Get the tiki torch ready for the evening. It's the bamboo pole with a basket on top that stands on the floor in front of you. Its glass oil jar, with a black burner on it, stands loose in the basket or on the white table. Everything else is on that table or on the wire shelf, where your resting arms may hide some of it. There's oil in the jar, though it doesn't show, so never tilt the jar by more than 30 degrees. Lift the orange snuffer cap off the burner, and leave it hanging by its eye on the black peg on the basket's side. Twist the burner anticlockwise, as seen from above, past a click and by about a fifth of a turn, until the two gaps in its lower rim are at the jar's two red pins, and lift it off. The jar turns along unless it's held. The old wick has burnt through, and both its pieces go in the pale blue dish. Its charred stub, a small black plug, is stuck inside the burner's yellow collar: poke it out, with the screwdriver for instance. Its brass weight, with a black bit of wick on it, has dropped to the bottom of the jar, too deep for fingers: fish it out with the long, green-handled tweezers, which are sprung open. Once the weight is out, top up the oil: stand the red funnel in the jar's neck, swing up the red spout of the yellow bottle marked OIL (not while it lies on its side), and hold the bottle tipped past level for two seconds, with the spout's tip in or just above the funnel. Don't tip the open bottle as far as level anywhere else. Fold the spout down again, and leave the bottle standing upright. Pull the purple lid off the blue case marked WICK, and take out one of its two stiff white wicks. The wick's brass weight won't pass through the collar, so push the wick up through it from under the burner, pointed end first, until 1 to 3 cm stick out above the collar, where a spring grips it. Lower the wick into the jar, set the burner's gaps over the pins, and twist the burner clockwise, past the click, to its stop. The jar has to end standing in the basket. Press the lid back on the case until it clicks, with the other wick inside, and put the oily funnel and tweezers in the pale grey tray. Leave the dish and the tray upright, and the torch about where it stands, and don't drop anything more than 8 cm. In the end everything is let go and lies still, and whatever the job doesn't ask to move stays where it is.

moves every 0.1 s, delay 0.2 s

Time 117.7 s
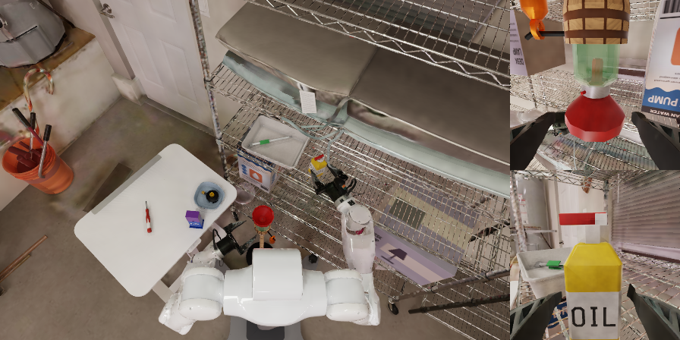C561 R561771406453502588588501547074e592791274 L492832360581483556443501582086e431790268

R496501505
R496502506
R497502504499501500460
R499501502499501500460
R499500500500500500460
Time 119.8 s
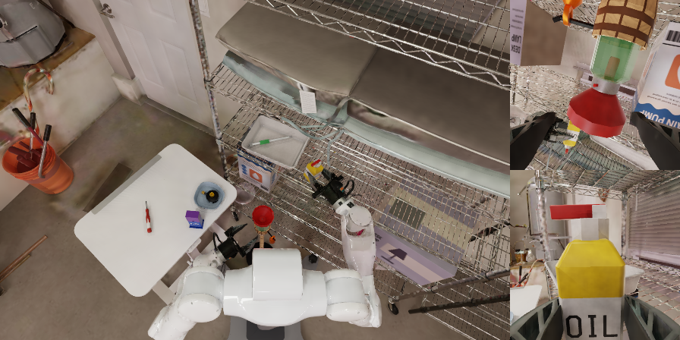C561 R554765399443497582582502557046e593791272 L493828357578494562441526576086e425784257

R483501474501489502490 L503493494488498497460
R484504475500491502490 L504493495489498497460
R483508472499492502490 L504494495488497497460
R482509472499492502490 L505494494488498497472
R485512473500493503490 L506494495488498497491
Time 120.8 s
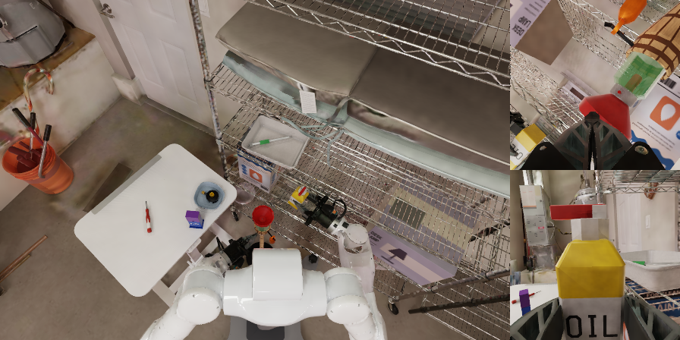C561 R537773371420490559559507580046e593787255 L499823351573517566440562550000e421775245

R509526481501492503490 L511493496487497496500
R513527481502489504490 L513492496485497496500
R512522489501493503490 L511492498490498497500
R510515494500495502490 L512490499489498496500
R509511493501495502490 L515491498483497496500
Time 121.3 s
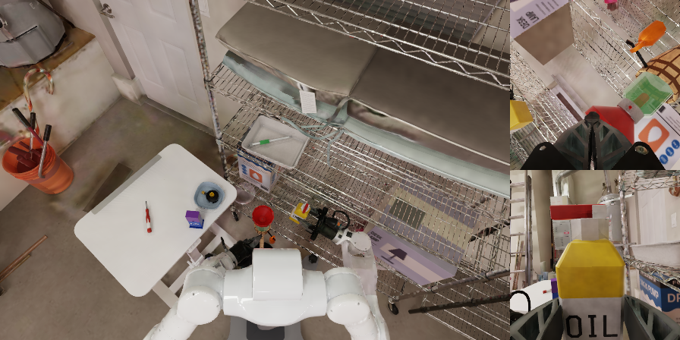C561 R540785360412483545544507589046e594786253 L504821348571529564441575531000e422774242

R507508497501497501490 L518485498482497495500
R503503500 L518483499483497494500
L517482502483497494500
L517482502483498494500
Re508495500 L516480503483498493500
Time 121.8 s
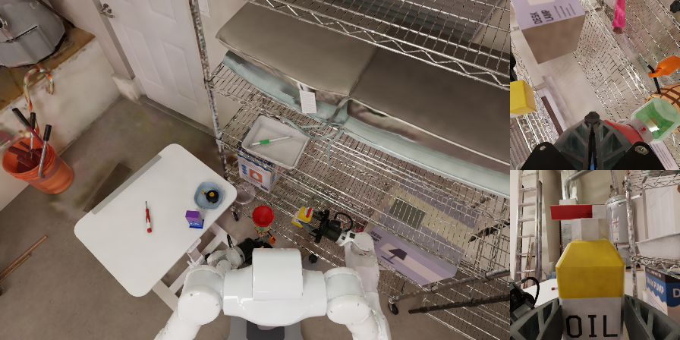C561 R542789358410481540539507592046e595786255 L512816346571543556447584502000e430778240

Re509495500 L514481503483498493500
L513480504484499492500
L513480504484500492500
L511479504483500493500
L510478503483500493500
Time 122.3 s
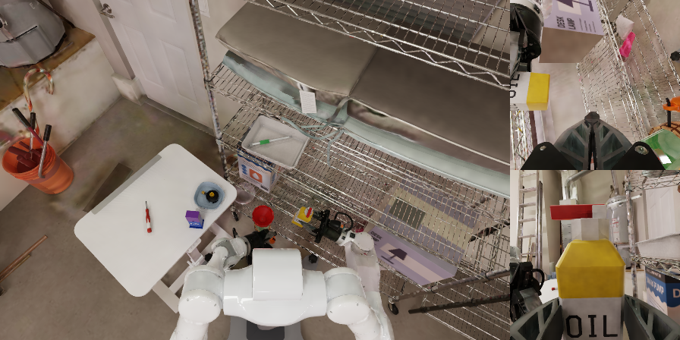C561 R542789358410481539539507592046e597785256 L520808346575551542457586472000e442787246

L509476503483501493500
L509475502483501494500
Re507496500 L508473503483501494500
Re507495500 L508472503483501494500e489505546
L508472505482502494500e484501549
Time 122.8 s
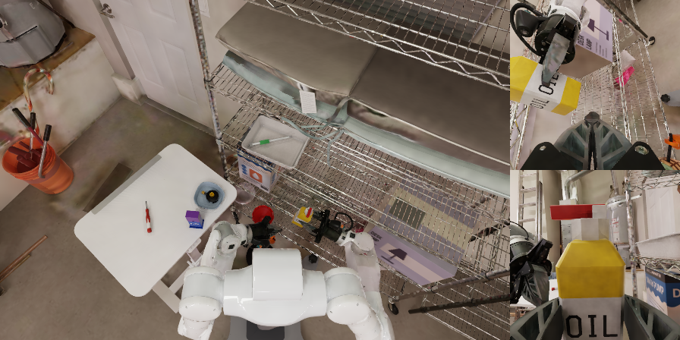C561 R542789358410481540539507592046e597785256 L524798347581553526466578447000e447794261

L508475503482503495500
L509474505482503495500
L510473507482503494500e495494545
L510475509483503495500e489491544
L508482508486503497500
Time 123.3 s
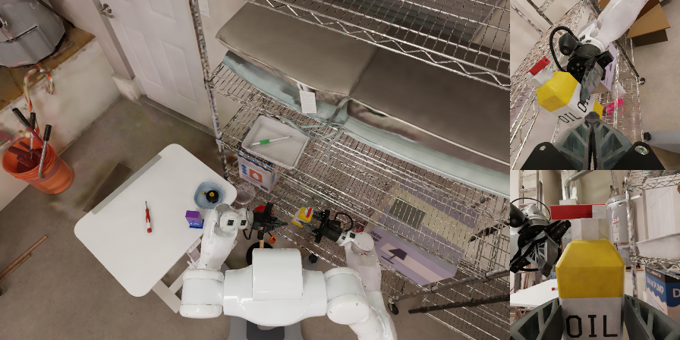C561 R542789358410481540539507592046e599784256 L529784348587549505471559425000e446795283

L507486505489502497500
L507488504491502497500e490491521
L506489503492502498500e484489521
L503493504493502499500
L503494503494502499500
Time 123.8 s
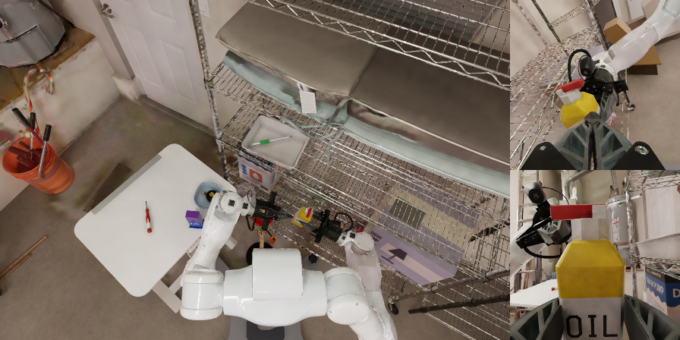C561 R542789358410481540539507592046e599784256 L534773351591541490472541413000e443791300

Re505497500 L503494502495501499500e489491513
Re505496500 L502495501497501499500e482490510
L501498502497501500500
L503496502496501499500
L503494502495501499500e489490511
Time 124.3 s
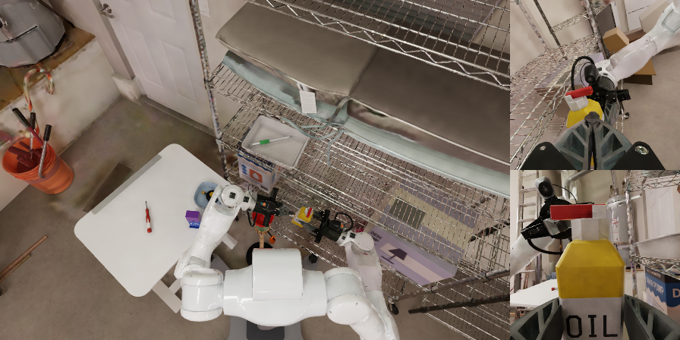C561 R542789358410481540539507592046e600783256 L535770352591538486472534410000e439788306

L502497500497501499500e487490509
L499502501
hold
hold
hold
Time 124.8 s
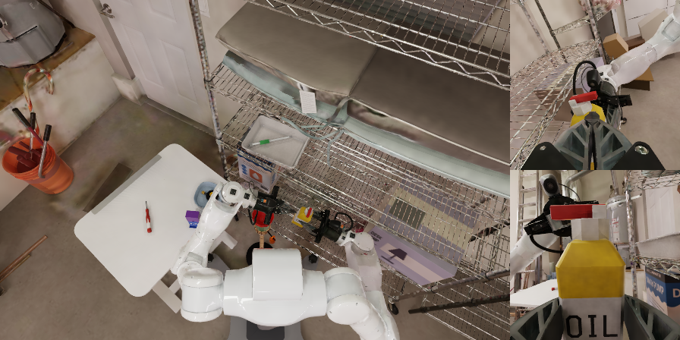C561 R542789358410481540539507592046e600783256 L536768353592535483471530409000e436785309

L505502498500501501500
L510503496501501501500
L518504496e496494507
L522505494502501500500e496494508
L520507494
L518506496
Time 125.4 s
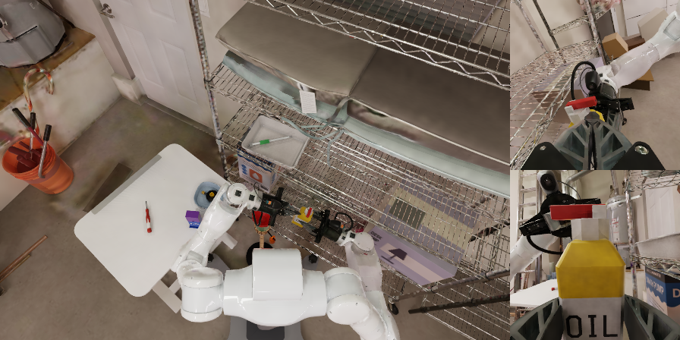C561 R542789358410481540539507592046e600783256 L540769352592536483471530409000e436784310

L513504498
L509503499
L506499500e497495505
L504496500e495494507
L502492501
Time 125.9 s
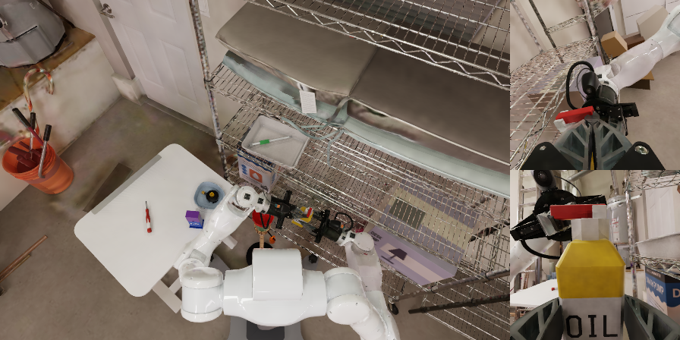C561 R542789358410481540539507592046e600783256 L547772350591537482470531410000e438784312

L503488501
L505484502
L505483502
L506484505
L507486508
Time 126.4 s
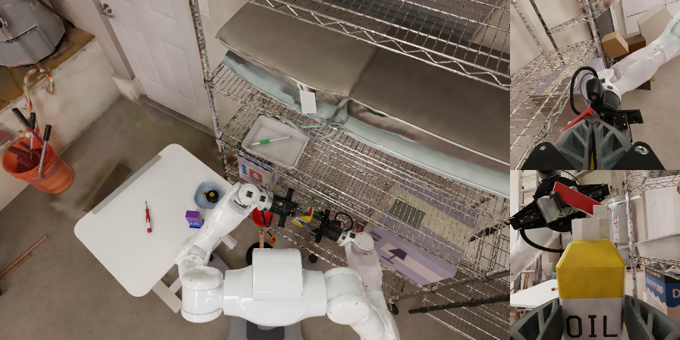C561 R542789358410481540539507592046e600783256 L549768351591537482470531410000e438781316

L507489510e503491514
L506491510e502491513
L504496509
L503497506
L498497502
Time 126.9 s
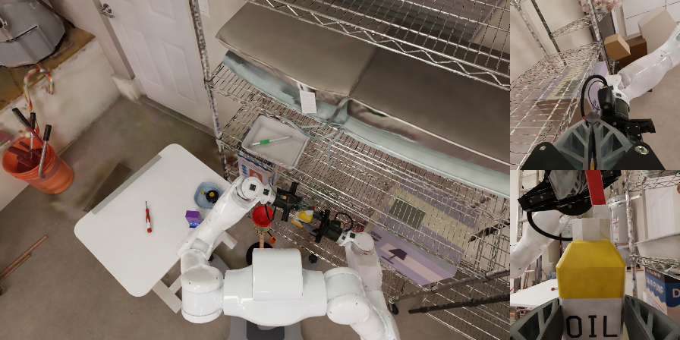C561 R542789358410481540539507592046e600783256 L552763354591537482470531410000e440778322

L492496500
L486494501
L485494502
L487495502
L489496501e487493500
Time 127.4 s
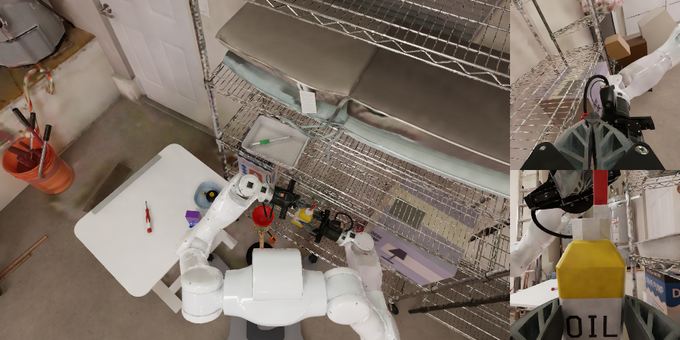C561 R542789358410481540539507592046e600783256 L549761356591537482470531410000e439777322

L492497500e487493501
L494497501
L494497500
L493496501
L493496502
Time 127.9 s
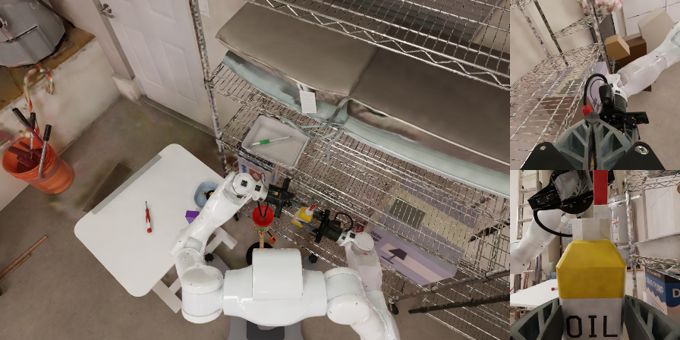C561 R542789358410481540539507592046e600783256 L545759356591537482470531410000e434775322

L495497501
L497497500e493495501
L499498500e494495501
hold
hold
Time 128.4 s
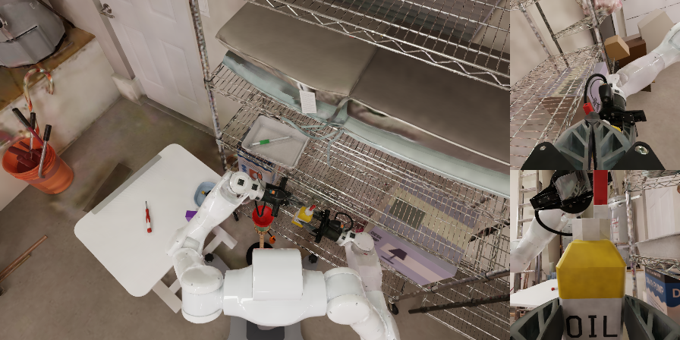C561 R542789358410481540539507592046e600783256 L542758357591536482470531410000e432774322

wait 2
R493505498497499501490
R487509495494498502490
R479515492491497504490
R473518490490496505490
R476516492491496504490
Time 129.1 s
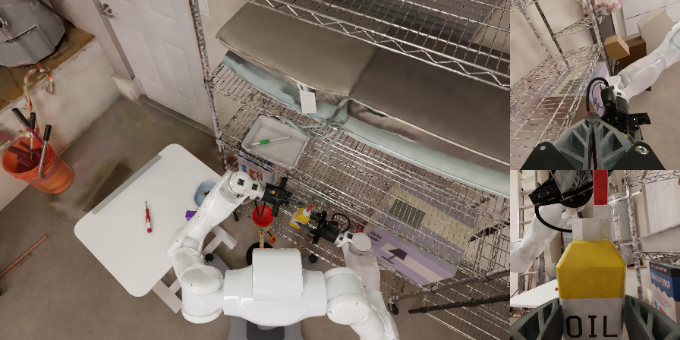C561 R539791357410481539537513592046e599783256 L542758357591537482470532410000e432773322

R477515494492496504490
R473517493491496505490
R470519490489495505490
R470519490489495505490
R471518490489495505490
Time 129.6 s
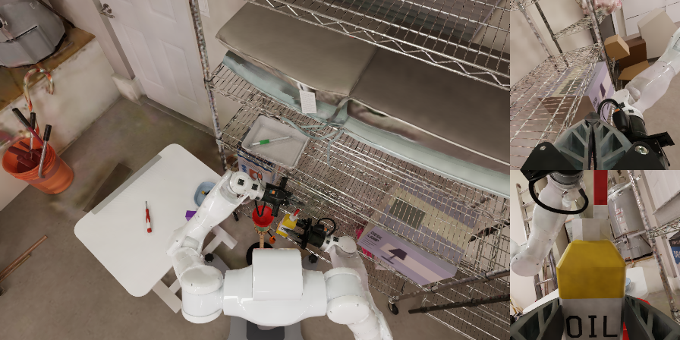C561 R525800352408480535527531591046e595787256 L543758357591537482470532410000e432773322

R470519489489495505490
R482511494494498503490
R482511494493498503490
R476514492491497504490
R470517489489496505490
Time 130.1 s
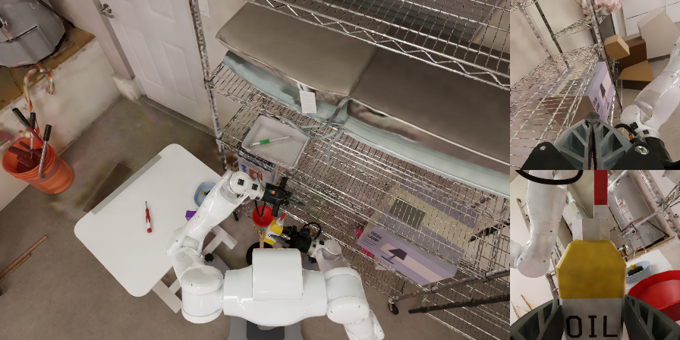C561 R512808347407478531518548586046e589790258 L542758357591537482470532410000e432773322

R470517492488497505490
R470517493487498505490
R473514495489498505490
R485508498494499503490
R488506502494500502490
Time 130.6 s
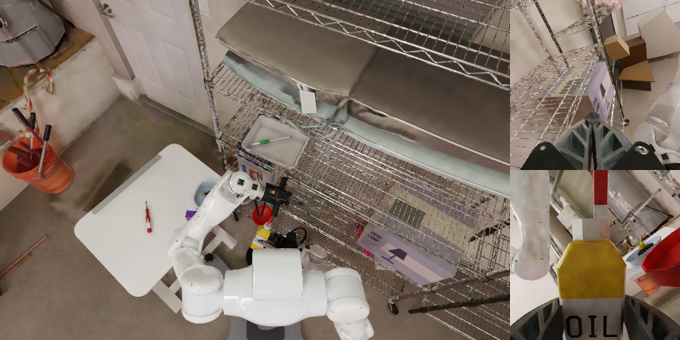C561 R498817343408477531509566575046e582793259 L542758357591537482470532410000e432773322

R487508503493500502490
R485507502494500503490
R488506503495500502490
R490505502495500502490
R494503502497500502490
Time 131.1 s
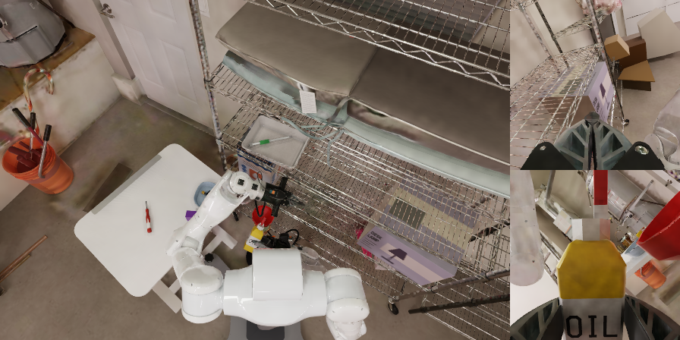C561 R492821343409477533505574567046e577795260 L542758357591537482470532410000e432773322

R495503503498500501490
R495502504497500501490
R493502504497500502490
R493503504497500502490
R495502503
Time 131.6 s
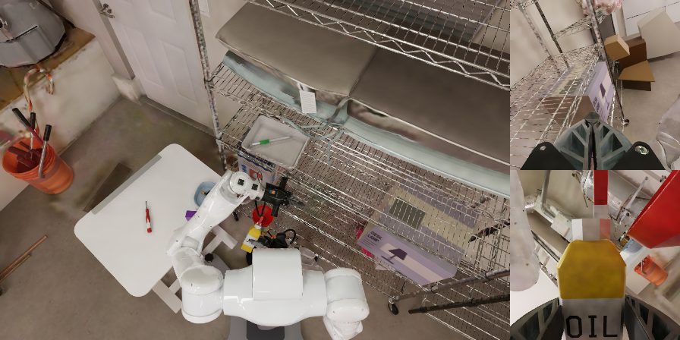C561 R489823345409477535504578563046e574796262 L542758357591537482470532410000e432773322

R498500501
hold
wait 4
R499497499497500501490
R500496498495500503490
R500492495491500505490
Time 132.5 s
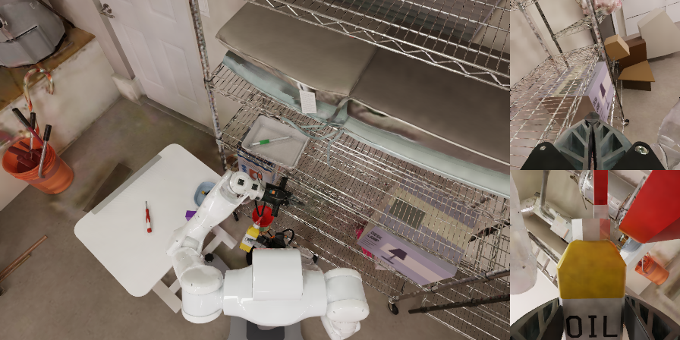C561 R487824345409476535503580560046e572796262 L542758357591537482470532410000e432773322

R500490494488500507490
R499488494486500509490
R498488495485500509490
R498488496485500509490
R499487497485500510490
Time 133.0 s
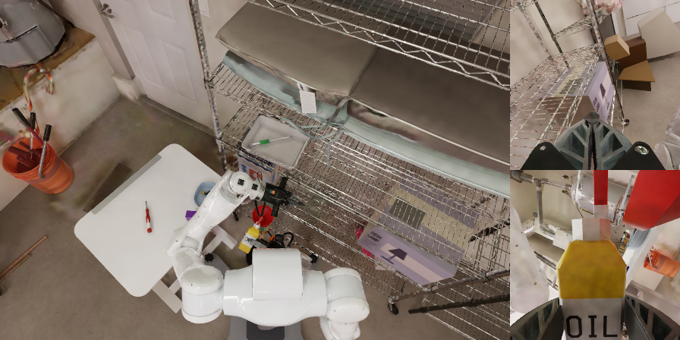C561 R487819343412473540492590543046e571795257 L542758357591537482470532410000e432773322

R500487499485500510490
R500487499485500510490
R501485501485501510490
R501485501484501509490
R502484503484500509490
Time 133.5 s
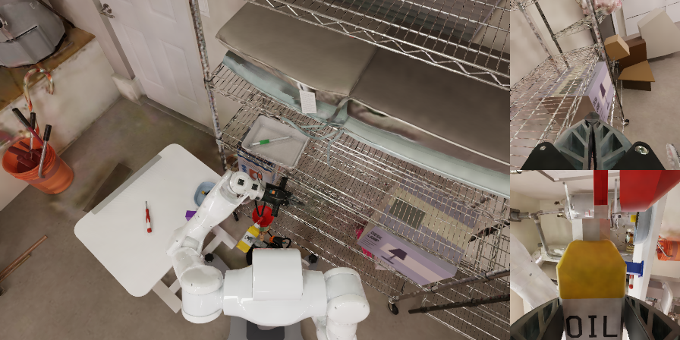C561 R486814342417470547476595519046e567794251 L542758357591537482470532410000e432773322

R503484504485500510490
R504485505487501509490
R504487504487500508490
R503490504491500506490e504497495
R503492503494501505490e513500499
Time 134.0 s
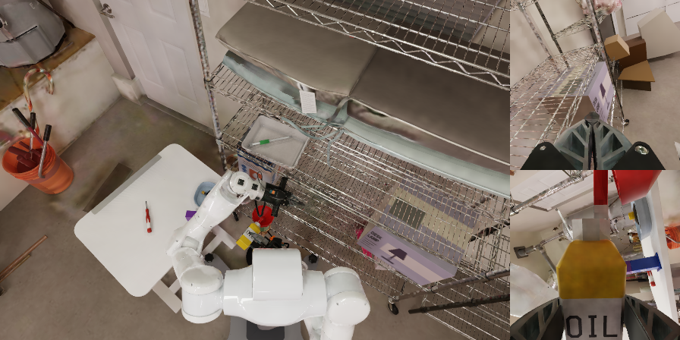C561 R487806344423471557459590490046e560790242 L542758357591537482470532410000e432773322

R500498500497499501490
R499498499
hold
hold
hold
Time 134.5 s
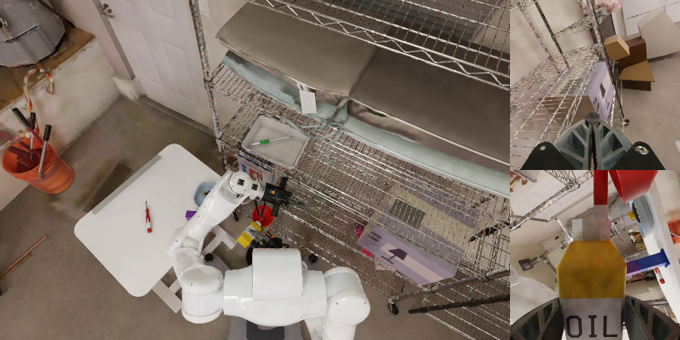C561 R488804345424472559454587483046e561789241 L542758357591537482470532410000e432773322

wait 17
R500503499503500499490
R499505498505500497490
R498510498509501494490
R497511496512501493490e518506514
R497515496514500491490e519507517
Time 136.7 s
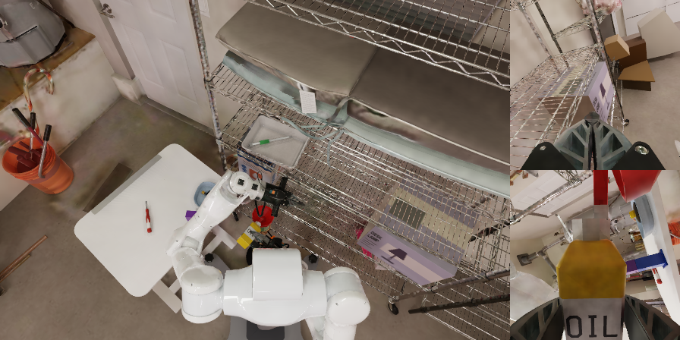C561 R488805344423471557457590488046e563790242 L542758357591537482470532410000e432773322

R497516495515499490490
R498516498515500490490
R499516499516500490490
R500515500516500491490
R501515501516500490490
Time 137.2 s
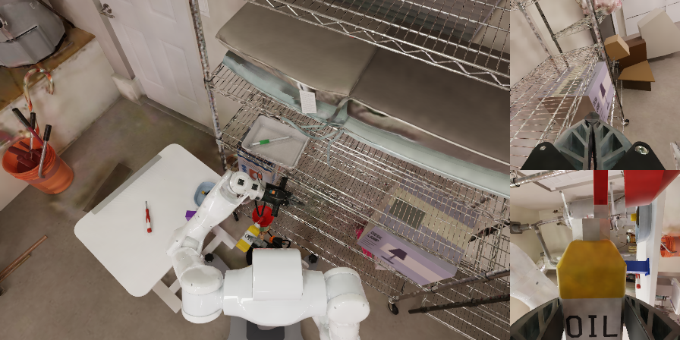C561 R486811342418470549473595513046e570793250 L542758357591537482470532410000e432773322

R501514502516500490490
R502512504515501491490
R501508503509501495490
R502507503508500495490
R502507504510500493490
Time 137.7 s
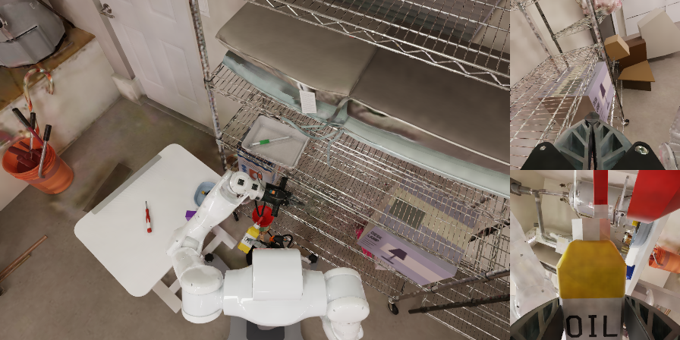C561 R487818342413472542489592538046e574795257 L542758357591537482470532410000e432773322

R503506505511500493490
R503504505512500493490
R504504506513500493490
R504502506510501494490
R503501504507501496490
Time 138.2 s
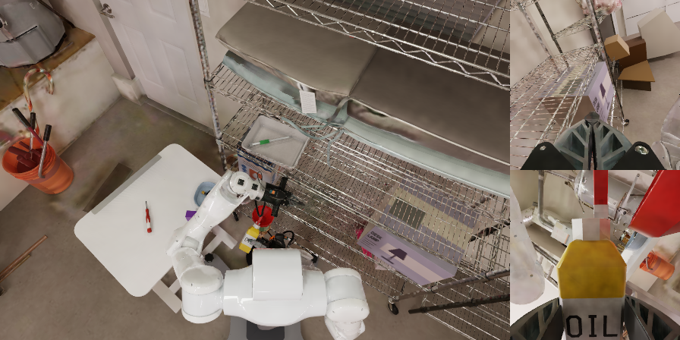C561 R488820344410476536499584555046e576795261 L542758357591537482470532410000e432773322

R502499502504500498490
R501499502
R500499502
hold
hold
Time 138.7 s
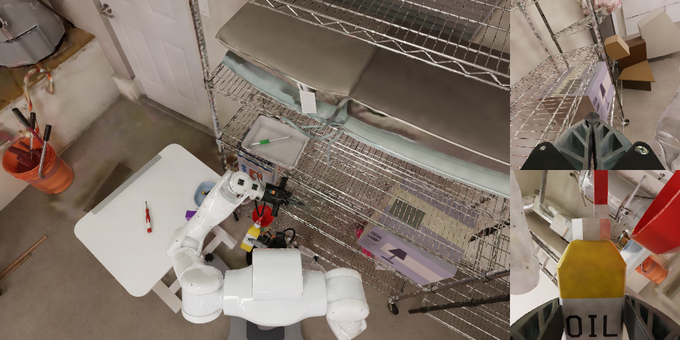C561 R489821345409478534504579561046e578795262 L542758357591537482470532410000e432773323

hold
R506494499503500499490 L496488506500499500500
R511489497505500499490 L492476511500498500500
R520481498509501498490 L493480509
R526477498511501497490 L497493503
R523479499510501497490
R522480502510502497490
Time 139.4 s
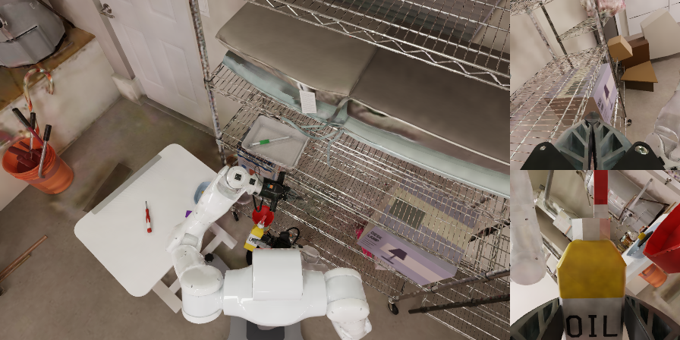C561 R493817344408477533505574567046e581794261 L541752360592537484471532410000e432770325

R526479504511503497490 Le494495501
R530477505512504496490 Le493494501
R529477506512504496490
R529477507511504496490
R529478508511505496490
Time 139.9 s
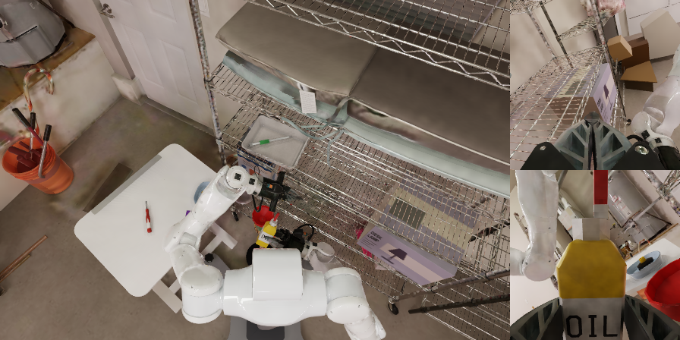C561 R507806345408477532514558580046e591789257 L540752360592537484471532410000e430769325

R529478507511505496490
R529478507511505496490
R528478508511505496490
R528478508511506496490
R529478508512506496490
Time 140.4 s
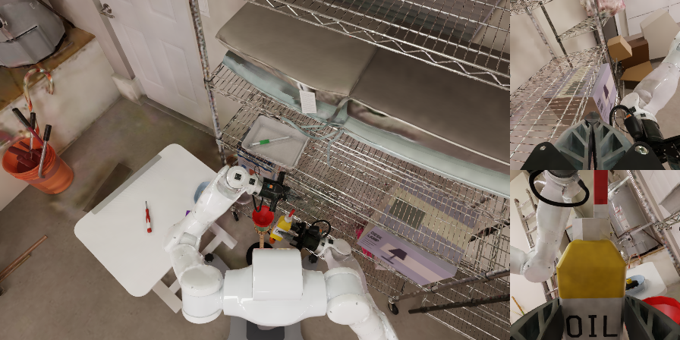C561 R522795349409478535524541588046e599783254 L540752360592537484471532410000e430769325

R528479507511505496490
R527480508510505496490
R524482507509505496490 Le495496500
R520484506508504497490 Le495496500
R514488504505503498490
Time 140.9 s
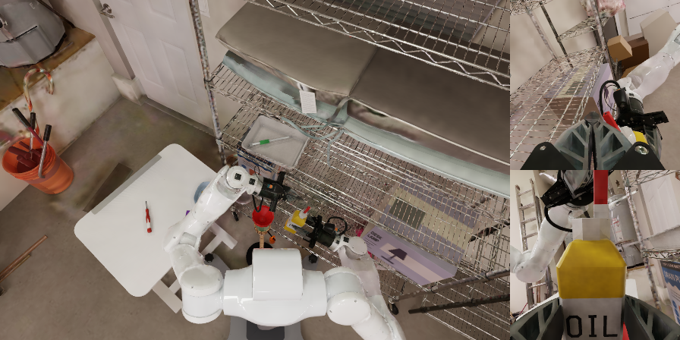C561 R536786352411478540535522591046e603779252 L540752360592536484471532410000e430769325

R510492503503502499490 L503506500499500499500
R507495502503502499490 L506510500
R506496502503501499490e497501498 L507511500498500499500
R504496501 L505508500
R504496502501502500490 L504507500
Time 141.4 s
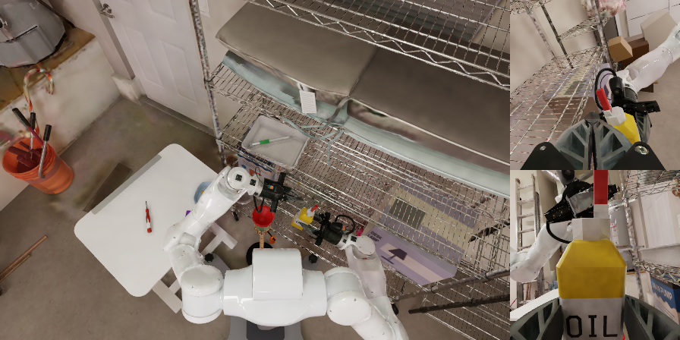C561 R541781354412478541539514591046e604777251 L542754360592536483471531409000e430769325

R504497502 L504507500499499500500
R504497502501501500490 L505507500498499499500
R504496502502501499490 L505507500
R503497502 L503505500
R502499501 L501502500
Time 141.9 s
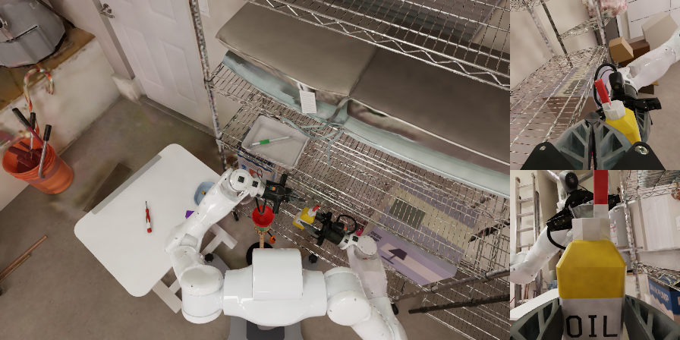C561 R543780354412478542540512591046e604778250 L543757360592535483472530409000e431771324

hold
hold
hold
hold
hold
hold
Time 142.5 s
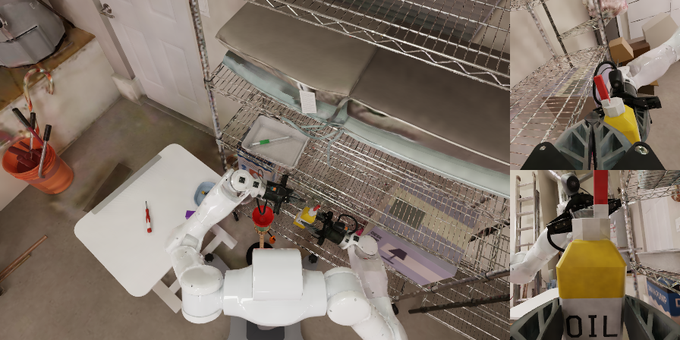C561 R543780354412478542540511591046e604778250 L544758360592534483473529408000e431771324

L504497499
L507494498
L514489496
L518486495
L520488495
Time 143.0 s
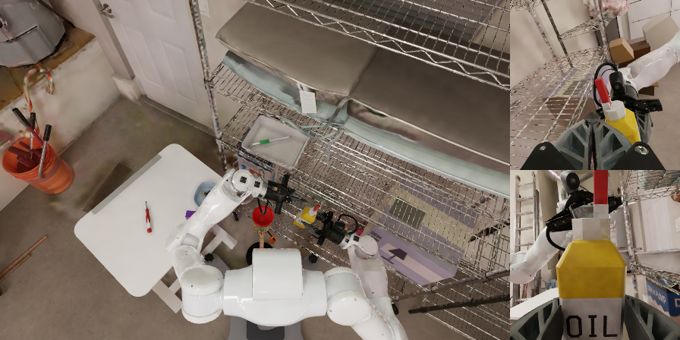C561 R544780354412478542541511591046e604778250 L546757360592534483473529408000e432771325

L520493496
L518499496
L515502497
L511503498
L508502499
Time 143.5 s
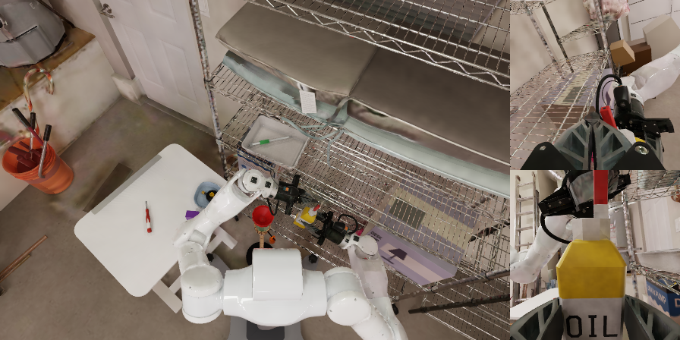C561 R544780354412478542541511591046e604778250 L555754357593534483473529408000e439771328

L503500498
L500499496
L497497492
L495497488
L494498486
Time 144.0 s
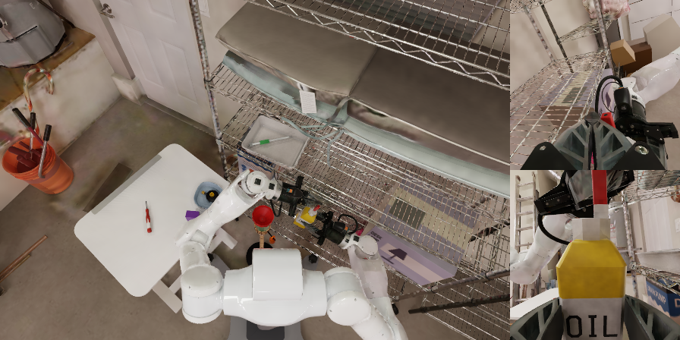C561 R544780354412478542541511591046e604778250 L557754356592534483473529408000e440771328

L494500485
L493503485
L492506486
L493508489
L494509492
